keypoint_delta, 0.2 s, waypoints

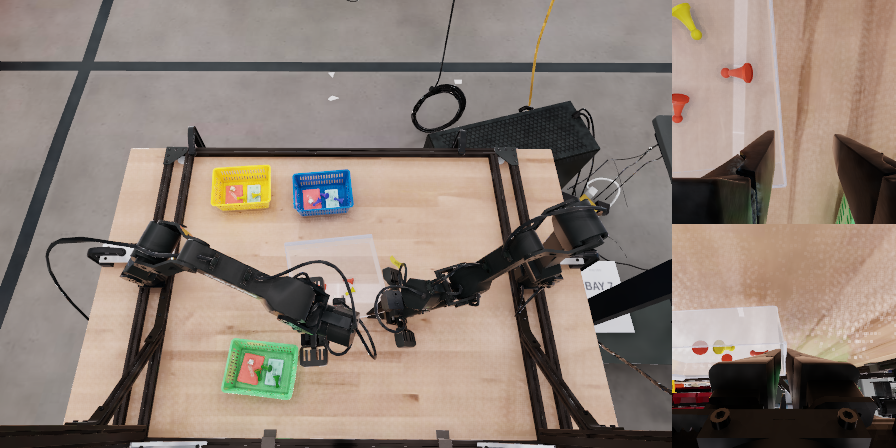R 79 1003 218, -77 63 -12, 13 -2 -99, 2. L -43 959 185, 15 99 5, 6 4 -100, 28. Camera 1036, -1 91 41, 100 1 0

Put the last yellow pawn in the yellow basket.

R500500500500499496499499505 L550517579545492526495496518
